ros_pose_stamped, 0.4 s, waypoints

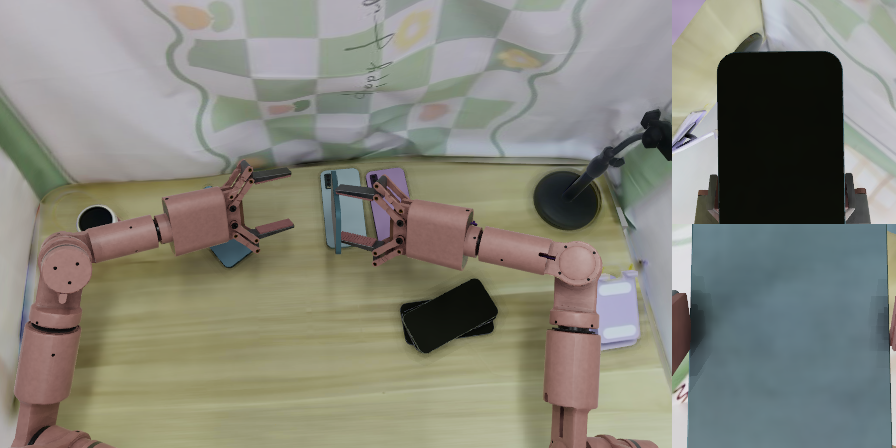R 470 -10 181, 32 90 -28, -64 -1 -77, 71. L 509 66 149, 36 -89 -28, 64 1 77, 81. Camera 144 -2 1015, 35 0 -94, 0 -100 0
right_pose: {position: {x: 0.4703, y: -0.0097, z: 0.1806}, orientation: {x: -0.706, y: 0.380, z: 0.091, w: 0.591}}
right_gripper: {position: 0.0706}
left_pose: {position: {x: 0.5085, y: 0.0665, z: 0.1490}, orientation: {x: 0.698, y: 0.391, z: -0.076, w: 0.594}}
left_gripper: {position: 0.0806}

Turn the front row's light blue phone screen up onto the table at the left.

right_gripper: {position: 0.0548}
left_pose: {position: {x: 0.4916, y: -0.0004, z: 0.1628}, orientation: {x: 0.697, y: 0.398, z: -0.076, w: 0.591}}
left_gripper: {position: 0.0814}
